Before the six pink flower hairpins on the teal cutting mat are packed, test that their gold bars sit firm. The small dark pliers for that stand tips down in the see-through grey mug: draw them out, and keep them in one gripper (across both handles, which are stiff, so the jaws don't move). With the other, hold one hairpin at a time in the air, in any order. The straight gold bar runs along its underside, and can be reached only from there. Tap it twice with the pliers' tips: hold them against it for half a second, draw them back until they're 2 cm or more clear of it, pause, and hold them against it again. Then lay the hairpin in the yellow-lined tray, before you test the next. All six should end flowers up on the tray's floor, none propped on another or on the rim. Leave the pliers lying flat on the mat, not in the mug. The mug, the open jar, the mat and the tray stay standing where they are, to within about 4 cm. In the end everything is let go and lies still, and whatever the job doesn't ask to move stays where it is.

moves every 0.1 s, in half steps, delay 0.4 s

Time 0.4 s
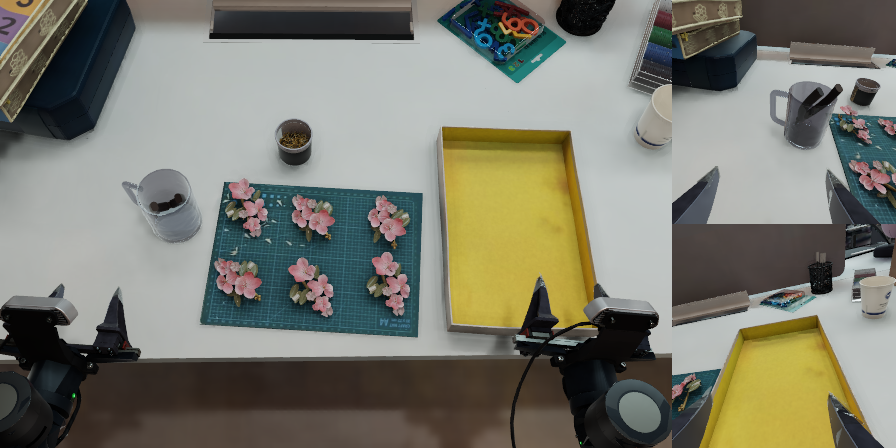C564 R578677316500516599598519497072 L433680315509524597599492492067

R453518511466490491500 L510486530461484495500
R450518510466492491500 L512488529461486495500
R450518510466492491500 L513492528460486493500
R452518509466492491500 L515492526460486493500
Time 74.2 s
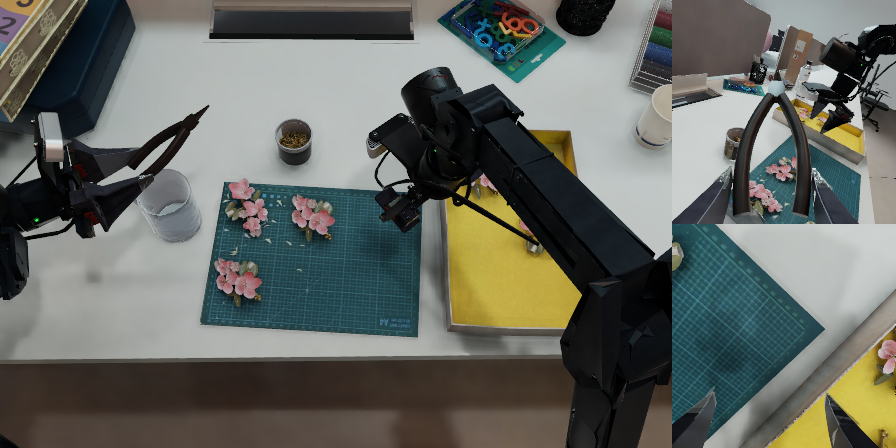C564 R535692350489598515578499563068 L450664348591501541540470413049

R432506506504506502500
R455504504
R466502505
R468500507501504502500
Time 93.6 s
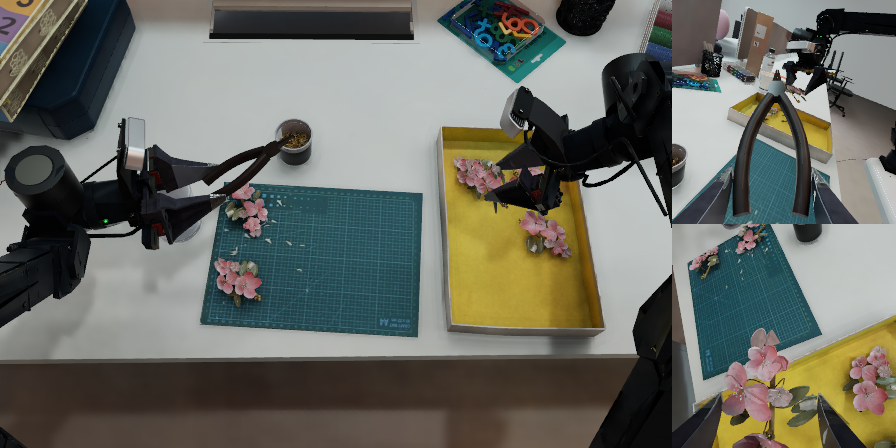C564 R559676349431572506538529588059 L473664342597501523522469408049

R520550510497522460490 L442502506500490500490
R523542510497522460490 L442500503500490500490
R523538510497524460490 L444498502503490500490
R523532508497524460490 L443502501500490500490
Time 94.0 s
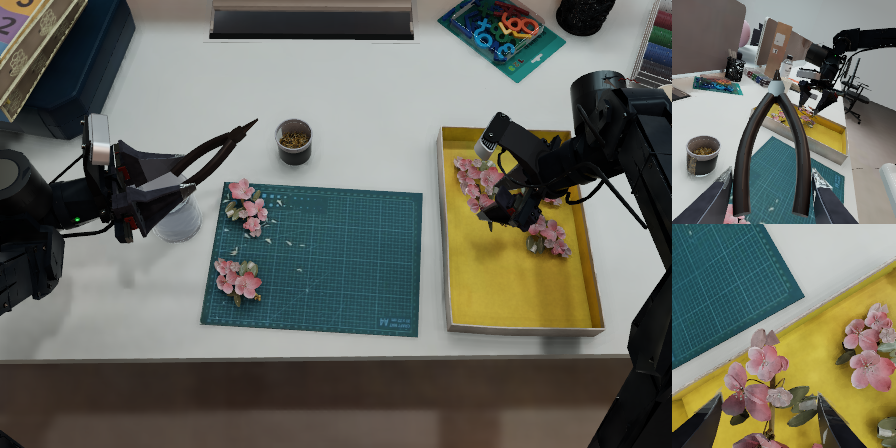C564 R560690349450586508552522583059 L463664346594500533532470410049

R522528506497522462490 L446502498500492500490
R522522506498516474490 L465502494
R523518508499514478490 L476502491500500500490
R523514508499514478490 L477502492500500500490
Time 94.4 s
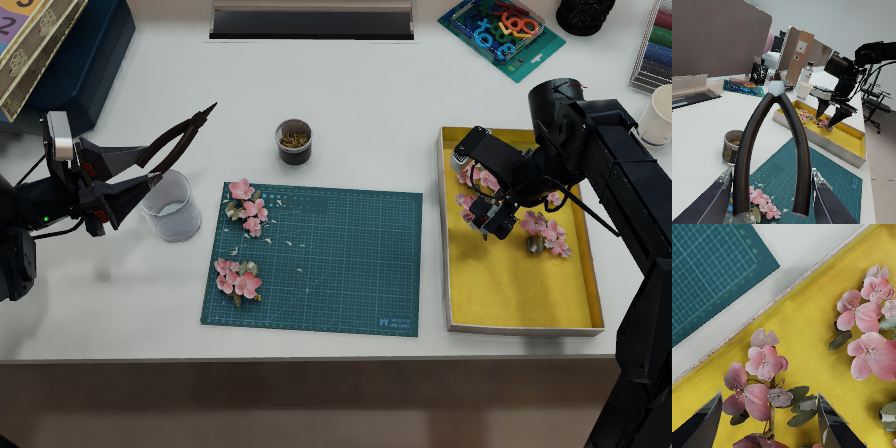C564 R561698349476596510565509575059 L450663350589500545543470415049

R518520507499510486490 L477502492500498500490
R518522504500508490490 L484502492
R519524506501506494490 L488502491
R518518507501504494490 L493500490
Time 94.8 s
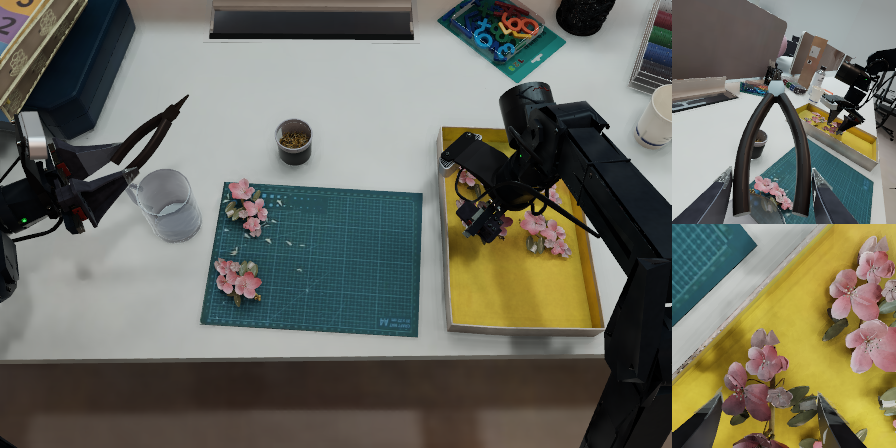C564 R562700349488599509570502571059 L444663351587500549547470417049

R518516507501504494490 L493500490500504500490
R518518507502504496490 L492500489
R518522507501504494490 L490500490501502502490
R518522507501504494490 L492500489
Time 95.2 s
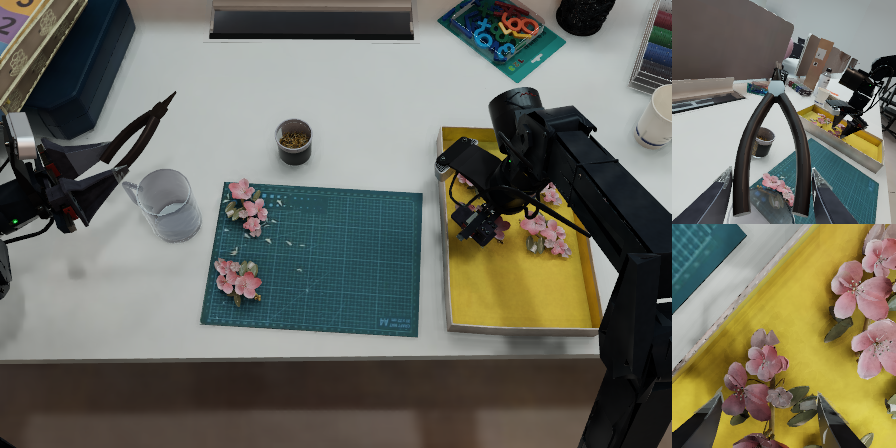C564 R562704349491599508572500570059 L441664351585500552550470419049

R518514507501504494490 L494500489
R518508507502504496490 L499498488
R518506507502504496490 L499498488
R518506504501504494490 L499498488
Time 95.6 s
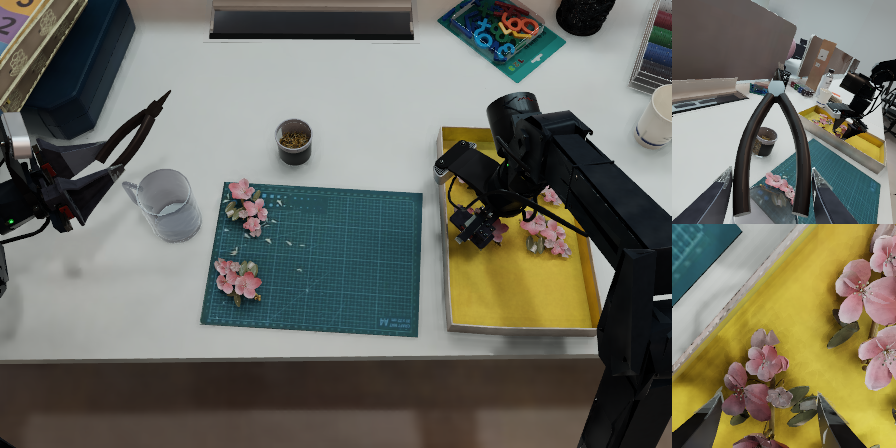C564 R562706349491599508572500570059 L440664351585500553550469419049

R518504504501504494490 L499498488
R518504504501504494490 L500498490
R512504503 L501500494
R507504502
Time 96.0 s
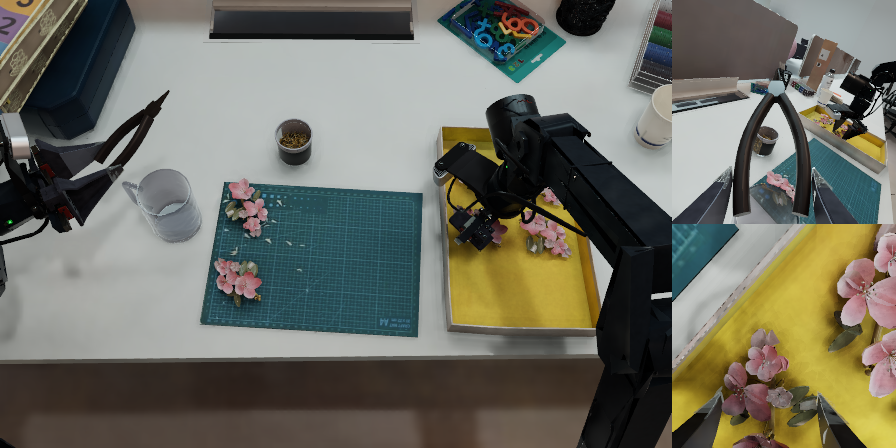C564 R562707349491599508572500570058 L440664351585501553551469419049

R504502502
hold
hold
hold
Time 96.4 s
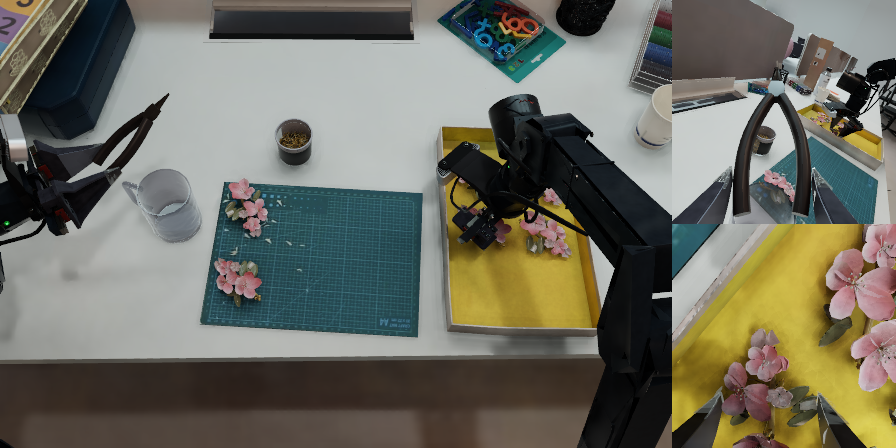C564 R563707350493599509573499569058 L440663350586501551549470418049

R503500500500500500514
R503500500500500500510
R500500500500500500506
hold
R497486500
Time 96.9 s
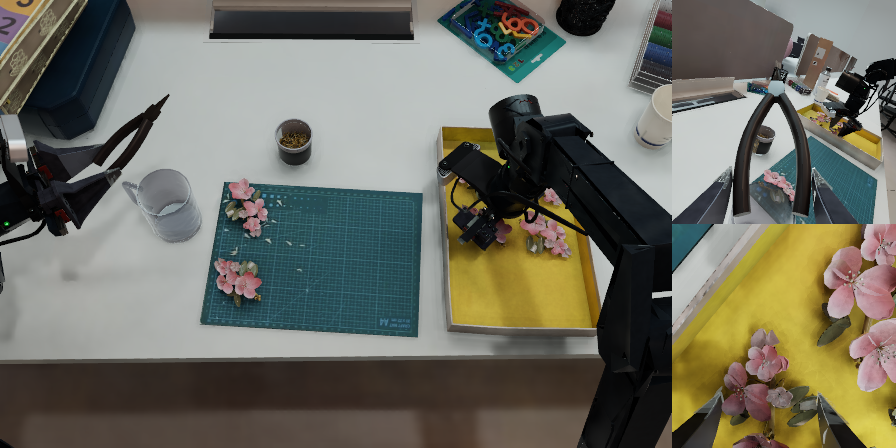C564 R564707350494599509573499568060 L440664350586501551549470418049

R497474500
R492448496
R485428494
R460426487502498503500
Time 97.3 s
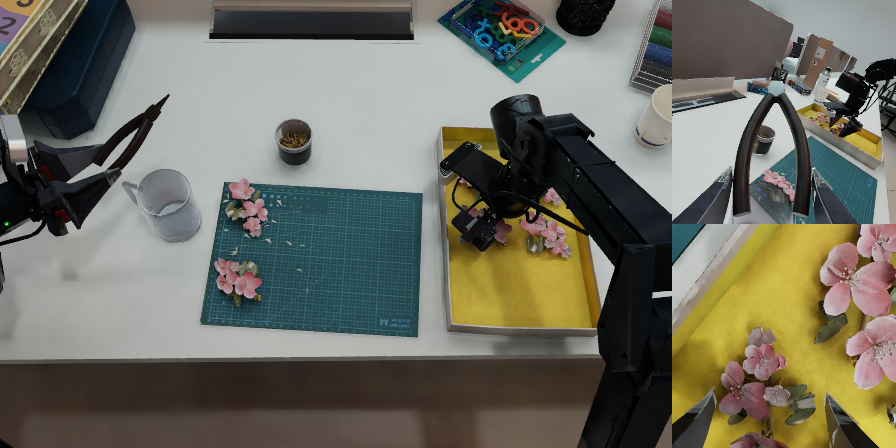C564 R564707350494599509573498568068 L440664350586501551549470418049

R439440479
R425464474
R426480475502500503500
R429490479
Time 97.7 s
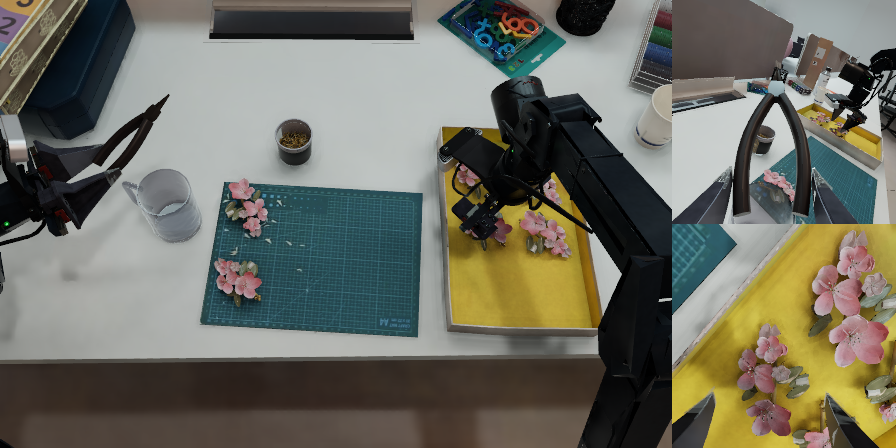C564 R561696350493599510573498569068 L440664350586501551549470418049

R454492489
R453492491502502503500
R443492488
R424492482504500505500
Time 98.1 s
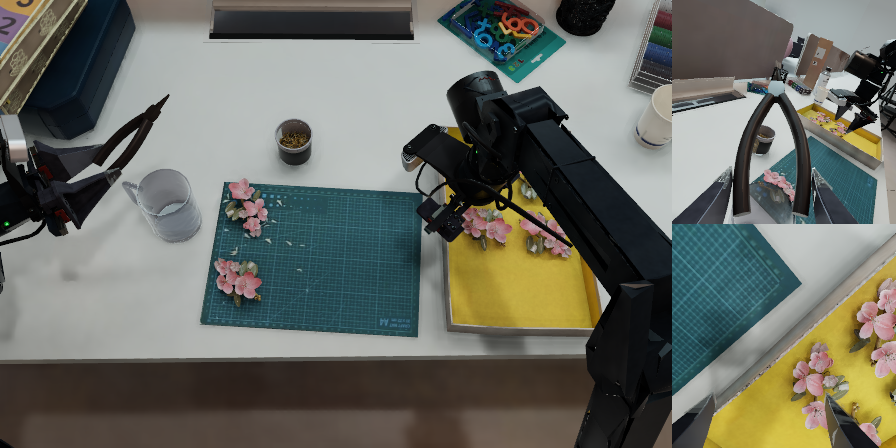C564 R546692346492599510571499570068 L440664350586501551549470418049

R449496489
R451498492
R442498489502502503500
R423498481
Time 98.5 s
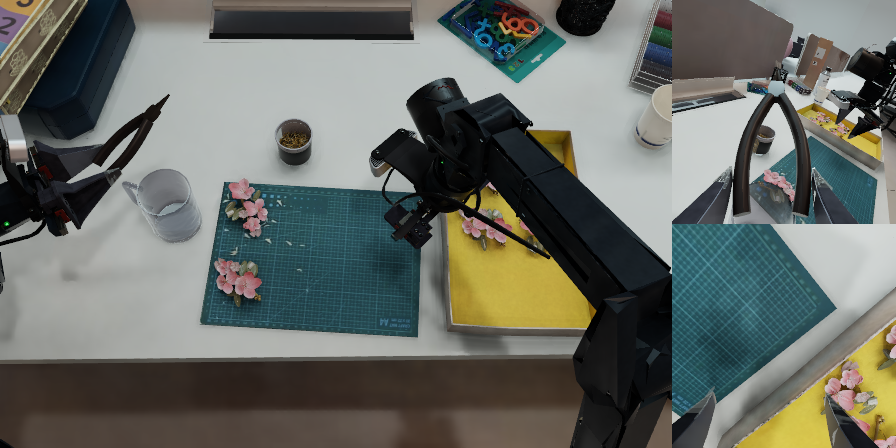C564 R537691344491599511571498571068 L440664350586501551549470418049

R449498489
R453500491502502503500
R442502489
R422504483504498505500
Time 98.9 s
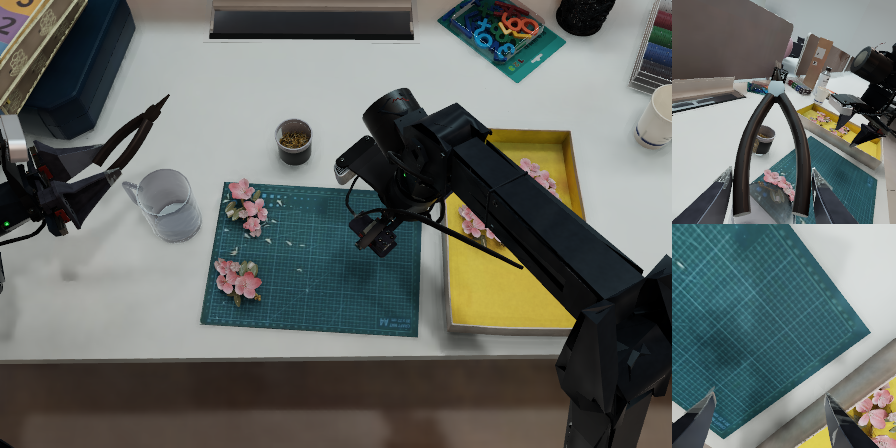C564 R526691341489599512570499571068 L440664350586501551549470418049

R448504487
R453504491
R440504490502502503500
R426508481
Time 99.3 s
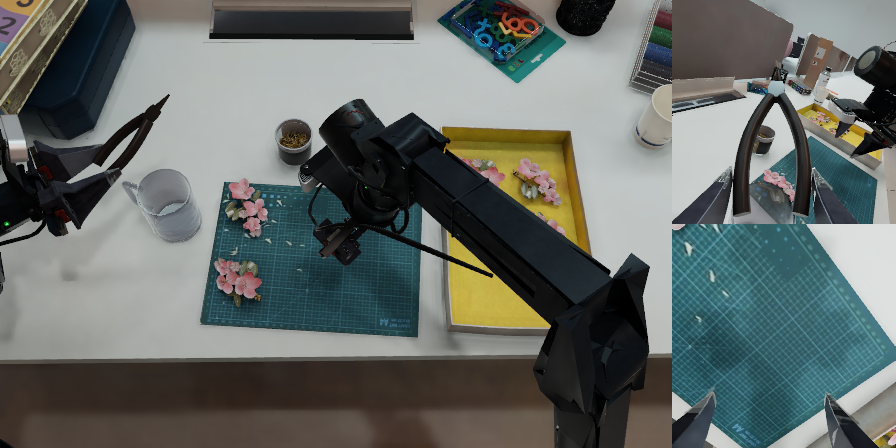C564 R514691338488598513570499571068 L440664350586501551549470418049

R449506486
R452506489502502503500
R443506491
R428508484502500503500
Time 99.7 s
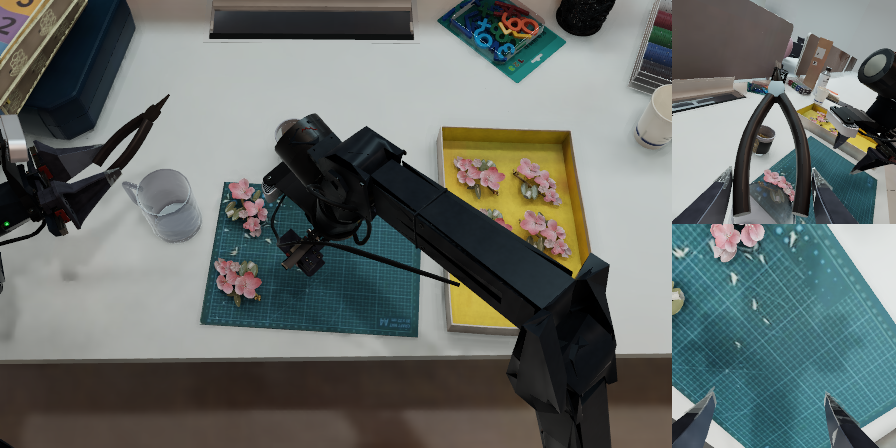C564 R501693335486598514569499572068 L440664350586501551549470418049

R449506486
R462504489501500502500
R465502494
R463502490
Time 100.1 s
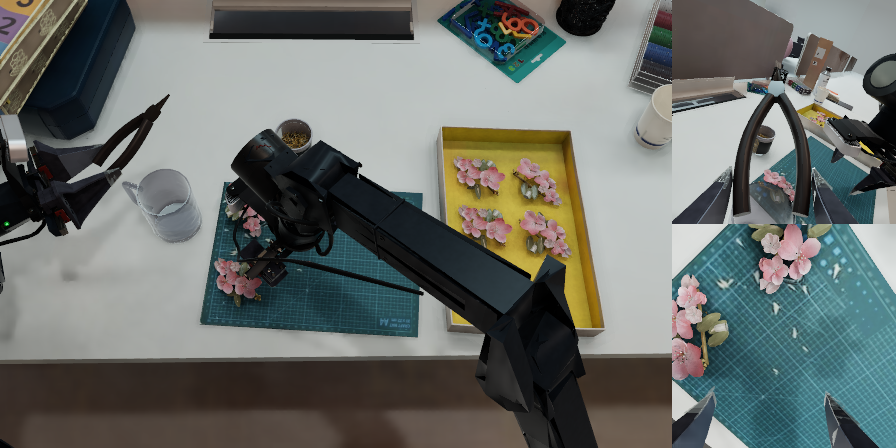C564 R491694333485598516569499572068 L440664350586501551549470418049

R470502490503500500500
R480502493
R482500496
R489500498
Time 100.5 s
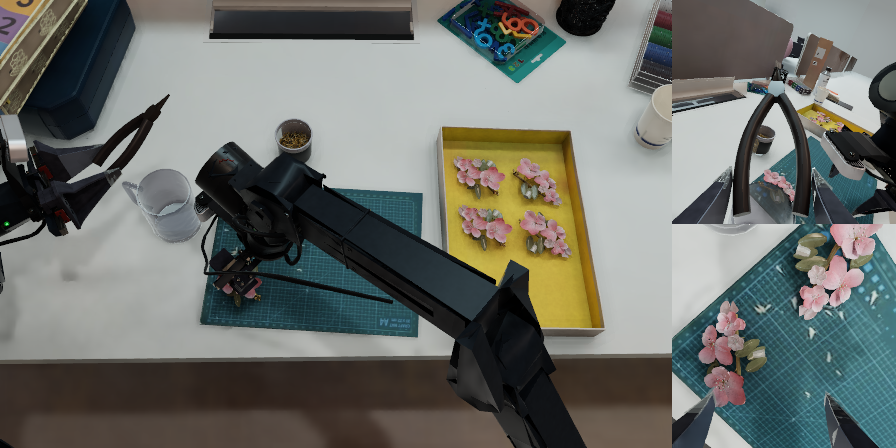C564 R482696331483597516568500573068 L440664350586501551549470418049

R490500497
R489500498
R485500496
R485500494
